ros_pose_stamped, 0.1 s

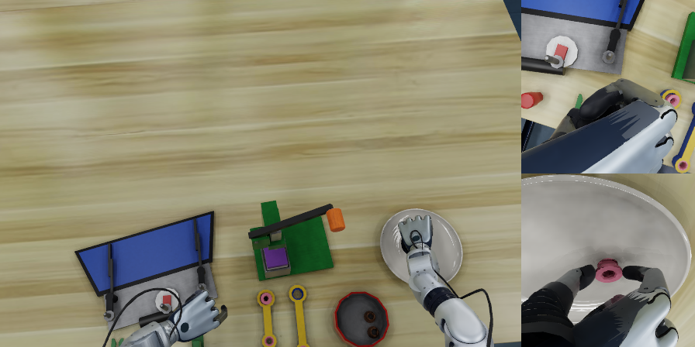R 355 -311 22, 8 -35 -93, 100 4 7, 24, tips 12 76 135, 13 113 134, -1 78 86, -15 79 84, -29 84 78. L 192 173 135, 28 5 -96, 37 -93 6, 59, tips -10 63 136, -14 138 132, 4 82 83, 18 84 81, 32 88 73. Camera 71 45 1030, 43 0 -90, -5 -100 -2
right_pose: {position: {x: 0.3555, y: -0.3111, z: 0.0218}, orientation: {x: 0.686, y: 0.704, z: -0.100, w: 0.154}}
right_gripper: {position: 0.0241}
right_thumb: {thumb_x: 0.0116, thumb_y: 0.0764, thumb_z: 0.1351}
right_index: {index_x: 0.0128, index_y: 0.1129, index_z: 0.1342}
right_middle: {middle_x: -0.0006, middle_y: 0.0779, middle_z: 0.0857}
right_ring: {ring_x: -0.0150, ring_y: 0.0794, ring_z: 0.0840}
right_little: {little_x: -0.0294, little_y: 0.0839, little_z: 0.0778}
left_pose: {position: {x: 0.1919, y: 0.1726, z: 0.1351}, orientation: {x: 0.971, y: 0.191, z: 0.145, w: 0.003}}
left_gripper: {position: 0.0592}
left_thumb: {thumb_x: -0.0101, thumb_y: 0.0633, thumb_z: 0.1361}
left_index: {index_x: -0.0140, index_y: 0.1382, index_z: 0.1319}
left_middle: {middle_x: 0.0038, middle_y: 0.0817, middle_z: 0.0833}
left_ring: {ring_x: 0.0180, ring_y: 0.0837, ring_z: 0.0808}
left_little: {little_x: 0.0319, little_y: 0.0881, little_z: 0.0734}

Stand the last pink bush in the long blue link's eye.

right_pose: {position: {x: 0.3557, y: -0.3110, z: 0.0269}, orientation: {x: 0.686, y: 0.704, z: -0.100, w: 0.154}}
right_gripper: {position: 0.0000}
left_pose: {position: {x: 0.1918, y: 0.1724, z: 0.1349}, orientation: {x: 0.971, y: 0.191, z: 0.145, w: 0.003}}
left_gripper: {position: 0.0622}
left_thumb: {thumb_x: -0.0099, thumb_y: 0.0639, thumb_z: 0.1360}
left_index: {index_x: -0.0138, index_y: 0.1376, index_z: 0.1320}
